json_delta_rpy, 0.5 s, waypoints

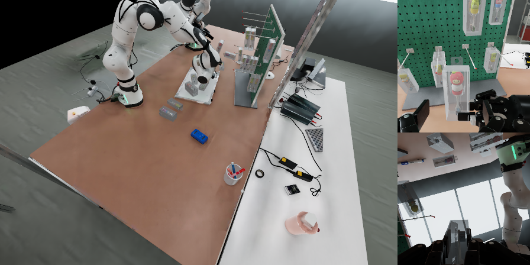R 420 28 252, -16 99 2, -96 -16 21, 26. L 364 27 346, 89 14 -44, 15 -99 -1, 77. Camera 851 -1152 876, -24 55 -80, 88 47 6

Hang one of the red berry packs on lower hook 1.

{"right": {"position": {"x": 0.1, "y": -1.6, "z": 0.3}, "rotation": {"roll": -0.1, "pitch": 0.0, "yaw": -0.1}, "grip": 0.00}, "left": {"position": {"x": 50.3, "y": 12.6, "z": -26.4}, "rotation": {"roll": -0.1, "pitch": 0.0, "yaw": 0.1}}}
